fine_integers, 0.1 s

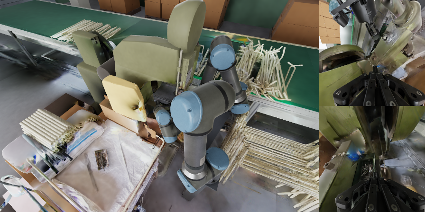R 444 -36 79, 71 19 -68, -1 -96 -27, 4. L 467 101 176, 46 -61 -65, -39 52 -76, 0. Camera 123 682 984, 32 -57 -76, -87 -49 0
44396,-3555,7929,-26694,1578,-11047,370,46696,10124,17620,-8330,24944,-11535,0

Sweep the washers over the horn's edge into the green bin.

44394,-3554,7928,-26693,1578,-11046,3,47442,8492,17060,-8317,24944,-11543,46
